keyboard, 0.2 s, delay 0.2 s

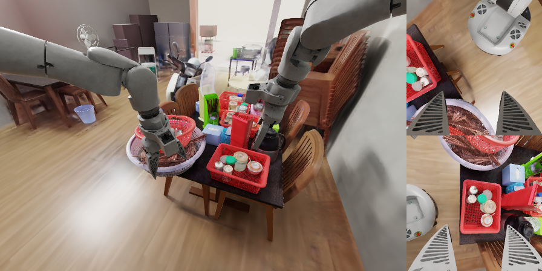R 217 371 526, -5 95 30, 34 -26 90, 119. L -121 450 428, 10 99 12, -79 15 -60, 119. Base. Camera 746, 0 58 81, 100 -1 0

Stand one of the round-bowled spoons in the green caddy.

B 9 3 -0.2
